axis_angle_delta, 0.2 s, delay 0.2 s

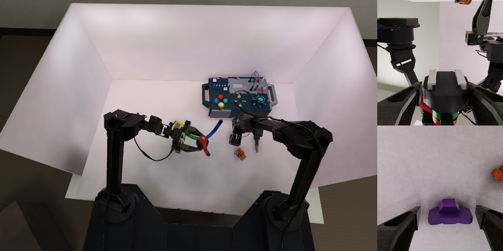R 345 -170 20, 0 0 -100, -98 21 0, 68. L 264 -2 141, -28 -96 -1, 96 -28 -1, 51. Camera -13 37 922, 42 2 -91, 4 -100 -1

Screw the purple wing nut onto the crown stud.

right position: 0.1 0.0 -0.4; rotation: -0.04 -0.74 0.67 0.2; gripper: 6.8
left rotation: 0.97 -0.25 0.06 0.2; gripper: 4.0
